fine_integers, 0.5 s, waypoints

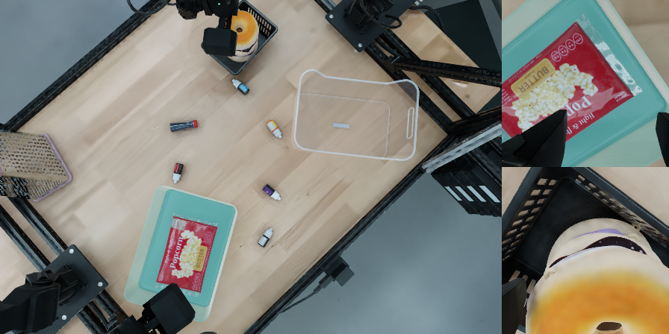R 162 -186 95, -1 -3 -100, 65 -76 2, 78. L -171 294 173, -7 -5 -100, 11 99 -6, 41. Camera -127 25 699, 6 -6 -100, -68 -73 1
16181,-18602,9470,29261,10709,-323,7788,-17142,29424,17273,-1749,-30670,858,4109

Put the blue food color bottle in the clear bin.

16234,-18556,12101,29249,10696,-321,7980,-17137,29439,17255,-1760,-30666,855,4170
